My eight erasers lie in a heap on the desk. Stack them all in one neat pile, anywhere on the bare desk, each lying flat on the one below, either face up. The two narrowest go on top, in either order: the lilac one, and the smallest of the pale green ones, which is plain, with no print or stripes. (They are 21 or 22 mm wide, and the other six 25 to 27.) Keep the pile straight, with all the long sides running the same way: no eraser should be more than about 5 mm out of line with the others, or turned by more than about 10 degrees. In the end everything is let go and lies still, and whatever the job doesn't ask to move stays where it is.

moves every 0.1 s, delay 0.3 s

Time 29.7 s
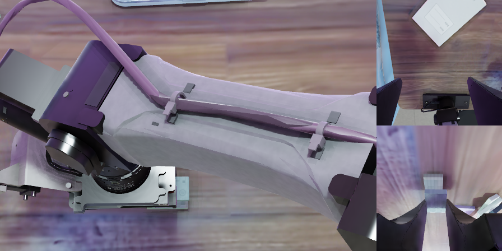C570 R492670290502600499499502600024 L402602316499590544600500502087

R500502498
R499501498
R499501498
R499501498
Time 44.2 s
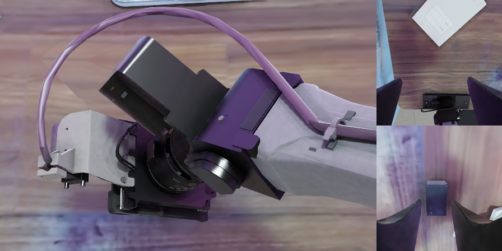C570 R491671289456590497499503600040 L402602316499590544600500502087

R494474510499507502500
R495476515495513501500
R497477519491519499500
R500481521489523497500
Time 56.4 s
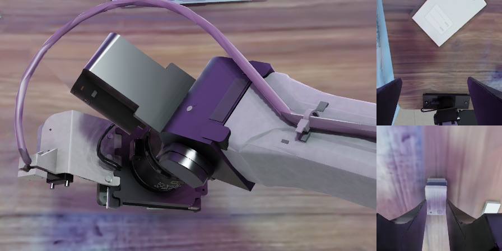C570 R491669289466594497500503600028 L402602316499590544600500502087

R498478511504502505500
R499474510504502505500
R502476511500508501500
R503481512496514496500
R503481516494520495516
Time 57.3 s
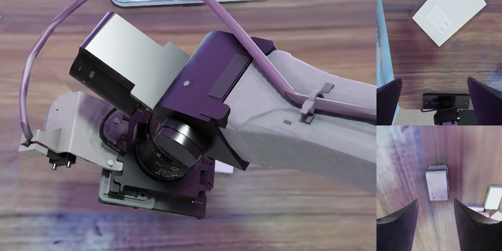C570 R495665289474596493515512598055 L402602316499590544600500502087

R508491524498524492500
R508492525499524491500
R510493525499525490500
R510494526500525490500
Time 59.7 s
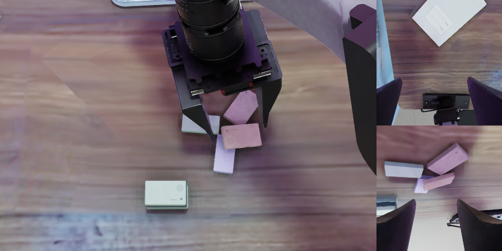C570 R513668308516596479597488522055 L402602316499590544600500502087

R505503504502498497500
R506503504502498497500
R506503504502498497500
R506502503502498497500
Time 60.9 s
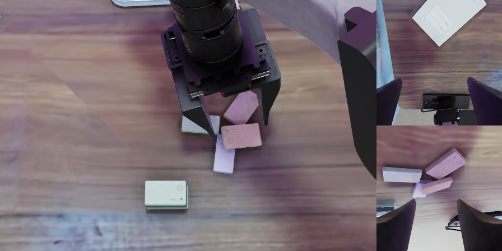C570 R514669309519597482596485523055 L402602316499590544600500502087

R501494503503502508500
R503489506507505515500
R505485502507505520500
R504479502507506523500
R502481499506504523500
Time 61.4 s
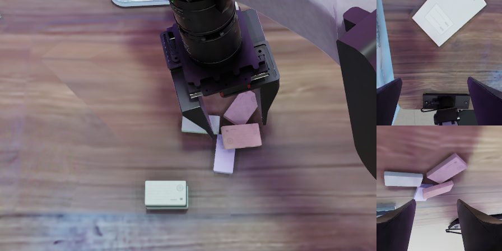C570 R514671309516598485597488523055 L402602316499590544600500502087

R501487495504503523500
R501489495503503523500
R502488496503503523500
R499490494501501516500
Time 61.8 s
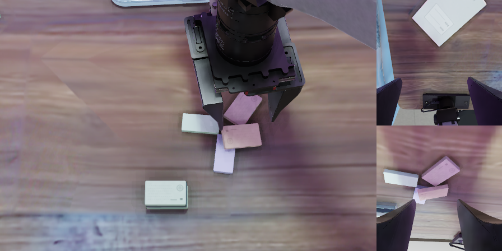C570 R516669311494600495598506517055 L402602316499590544600500502087

R496493492500499510500
R493496493499498506500
R494497494499498505500
R493498495499498504500
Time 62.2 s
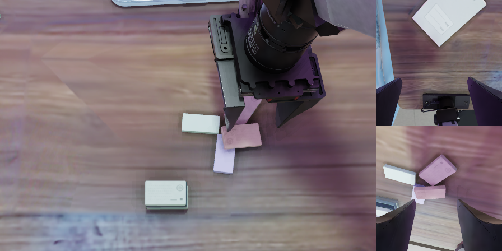C570 R517670310481598497597520514055 L402602316499590544600500502087

R493501493499497503500
R494501493498498503500
R495501494498498503500
R496501495498499503500
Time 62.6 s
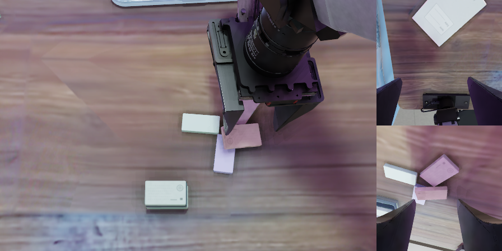C570 R516671310480598497597520515055 L402602316499590544600500502087

R496501495498499503500
R497501495498499503500
R497500495498499503500
R497500495498499503500
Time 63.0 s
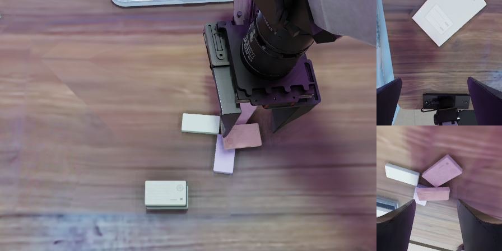C570 R516671309480598496597520515055 L402602316499590544600500502087

R496500495498499503500
R496500496498499503500
R497499496
R498499498
R499499499
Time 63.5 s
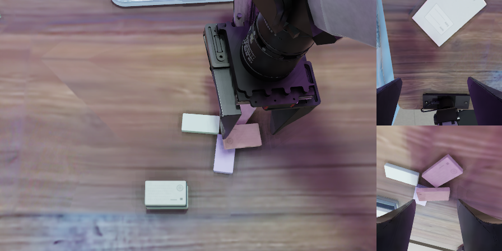C570 R516671309479598495596522515055 L402602316499590544600500502087

hold
hold
hold
R499495502506501502500
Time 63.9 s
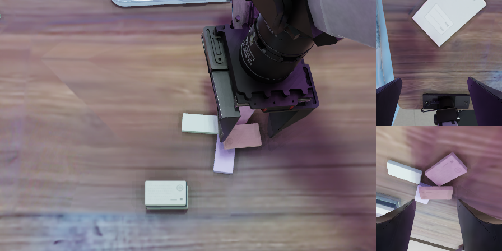C570 R515671308477597494596523516055 L402602316499590544600500502087

R497490504512502503500
R498489503513503503500
R498487505515505503500
R501496504509505500500
R504501501504504497500
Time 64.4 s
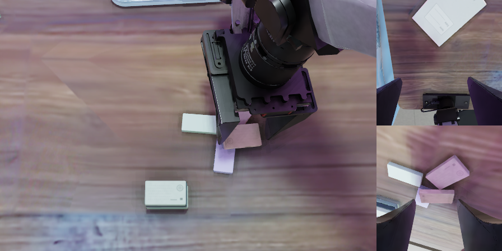C570 R514672308473596501595526518055 L402602316499590544600500502087

R504504502502503497500
R504505503501502497500
R504507502500502497500
R504507501500502496500
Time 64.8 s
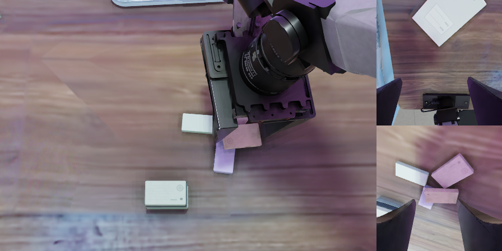C570 R513672308472596507595526518055 L402602316499590544600500502087

R503507502500502497500
R503506502501502497500
R503505502501502497500
R503504501501502497500
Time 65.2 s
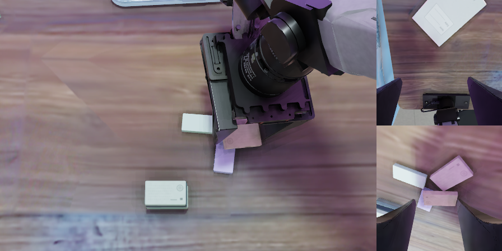C570 R513673308473596506595526518055 L402602316499590544600500502087

R503503502501502497500
R503503502501502497500
R503503502501502497500
R503503502501502497500
R503502502
R502501501
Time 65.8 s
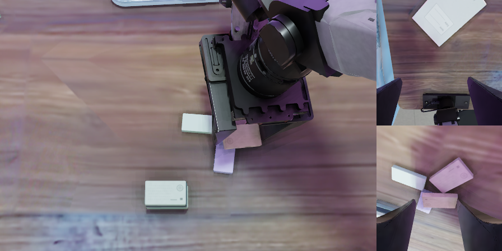C570 R514674308473596506595525518055 L402602316499590544600500502087

hold
hold
hold
hold
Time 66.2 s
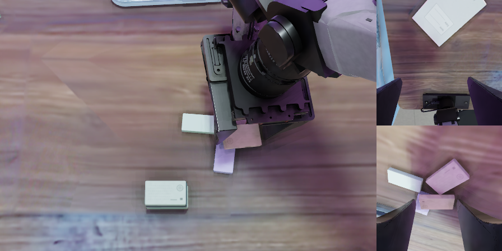C570 R514674309475597508596523517055 L402602316499590544600500502087

R500497502500500501479
R500494504501501502479
R500489508502502503488
R500484511504502503492
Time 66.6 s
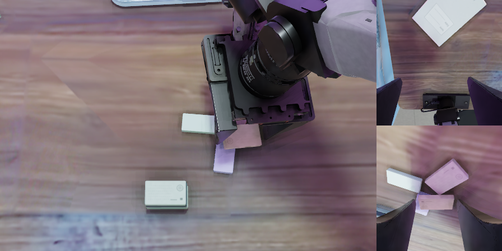C570 R514674309476597508596523517047 L402602316499590544600500502087

R500479511504502504493
R501474511504502504493
R493474502501503500490
R482474495498504496490
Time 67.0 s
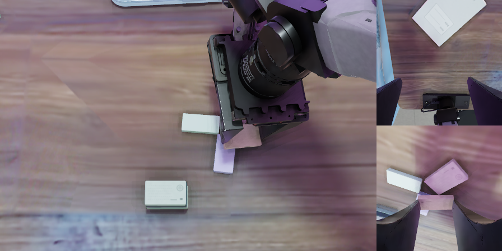C570 R515674308476597507596523516042 L402602316499590544600500502087

R470474491499505495490
R462476488500507495490
R472484493500508496490
R472486493500509495490
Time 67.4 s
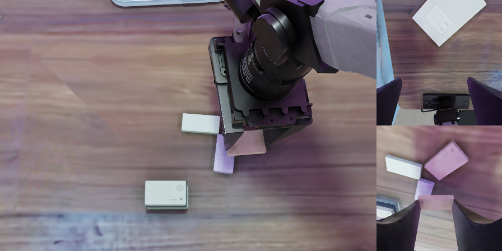C570 R512669304482598503597518514042 L402602316499590544600500502087

R471487491500510495490
R471488492500508496490
R473489494501508497490
R477490497501508497490
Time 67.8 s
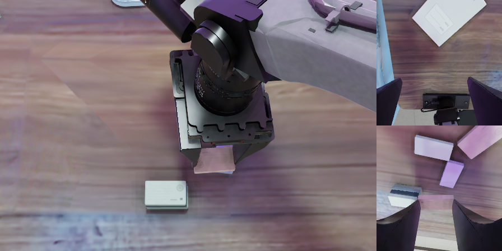C570 R504666297490600500599510509042 L402602316499590544600500502087

R478491496501507498490
R480491497501506499490
R483491499501505499490
R487491502502504500490
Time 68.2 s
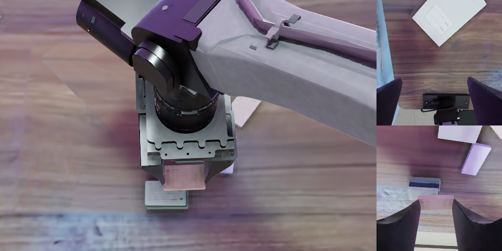C570 R497665293496600499600504504042 L402602316499590544600500502087

R491495504502503500490
R495498504
R496500504
R498501503
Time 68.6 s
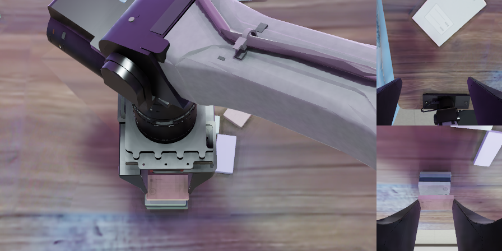C570 R494665291498600498600502500042 L402602316499590544600500502087

R499502502
R500502501500499500490
R502503500
R501502501
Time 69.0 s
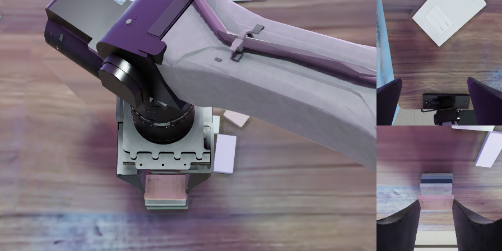C570 R493666292497600499600503499042 L402602316499590544600500502087

R501502501
hold
hold
hold
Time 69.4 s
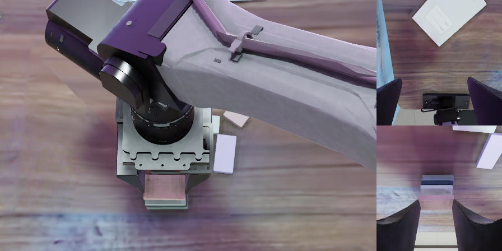C570 R494667291498600499600502499042 L402602316499590544600500502087

R501503500
R501505500500499499490
R502507499
R502508499
R501505499
R501502500
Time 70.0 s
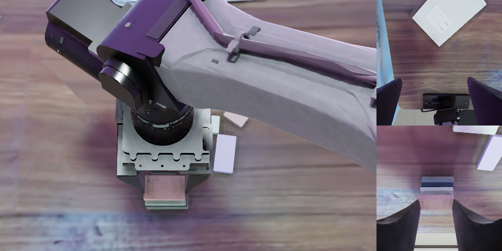C570 R494668291498600499600502499042 L402602316499590544600500502087

hold
hold
hold
R500497501501499500517
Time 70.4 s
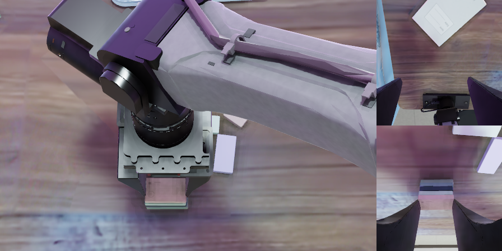C570 R494669291498600498600502499042 L402602316499590544600500502087

R499494501501500501517
R497489503502500502512
R495483504503500503500
R494479504503500504500
R493474505504500505500
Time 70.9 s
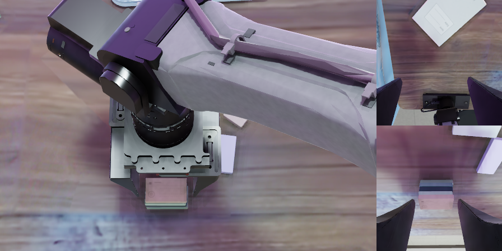C570 R494669291499600499600501500057 L402602316499590544600500502087

R492463506504492505500
R493453507505484506500
R498448517506479507500
R507448524506478507500
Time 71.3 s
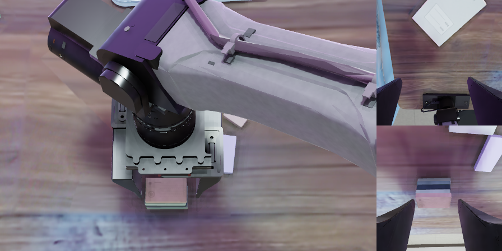C570 R495667291501600497600499501057 L402602316499590544600500502087

R513468533504476505500
R518486539503475504500
R513494529503481503500
R517505522501480500500
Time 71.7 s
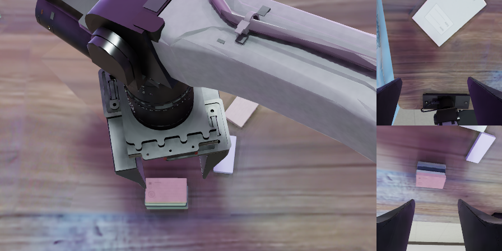C570 R497657295499600498598501522057 L402602316499590544600500502087

R521512521499478499500
R519511517499483499500
R522516517499481499500
R521518520499478500500
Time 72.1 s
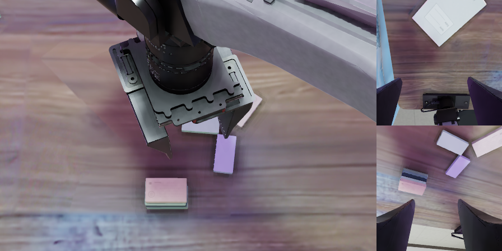C570 R502658303498600499591502541057 L402602316499590544600500502087

R525521523499475500500
R526522523499475499500
R519515515499481499500
R517511514499483500500
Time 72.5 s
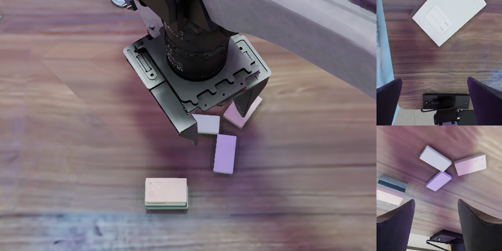C570 R508664309499600498581502558057 L402602316499590544600500502087

R515508514499485500500
R516508515499487500500
R514508512499489500500
R512507510499491500500
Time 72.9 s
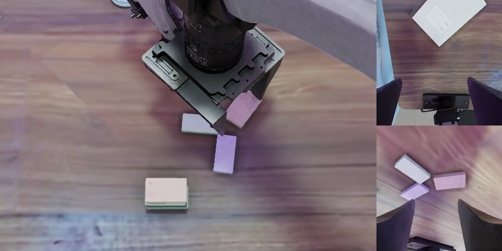C570 R513669314500600498569502572057 L402602316499590544600500502087

R506505505499493500500
R501505501499495500500
R498504498499497501500
R496505496499497501500
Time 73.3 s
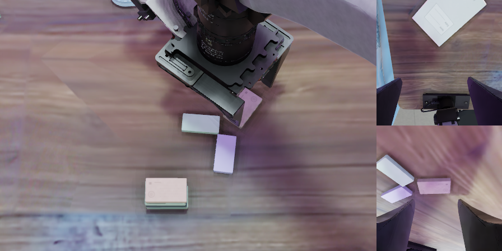C570 R516671317501600497561502579057 L402602316499590544600500502087

R497504496
R497503496
R498503497
R498503497
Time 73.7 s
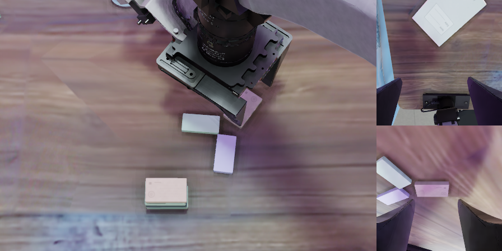C570 R515672317501600497559502581057 L402602316499590544600500502087

R498502497
R498502497
R498501497
R498501497
